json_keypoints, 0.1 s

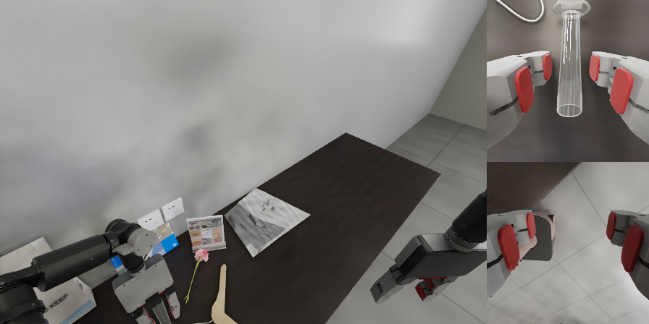R 344 -420 268, 3 0 -100, 2 -100 0, 106. L 359 269 19, -18 -14 -97, -60 80 -1, 63. Base. Camera 73 0 936, 79 0 -62, 0 -100 0
{"right": {"points": [340.3, -420.7, 388.0, 342.6, -357.5, 268.1, 345.0, -483.4, 268.0]}, "left": {"points": [380.7, 285.9, 136.0, 334.3, 301.9, 18.9, 384.2, 235.8, 19.4]}, "base": [0.0, 0.0, 0.000]}

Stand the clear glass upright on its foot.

{"right": {"points": [340.3, -420.7, 388.0, 342.7, -357.4, 268.2, 344.9, -483.4, 268.0]}, "left": {"points": [380.8, 286.1, 135.2, 335.4, 301.0, 18.3, 383.1, 237.8, 18.5]}}
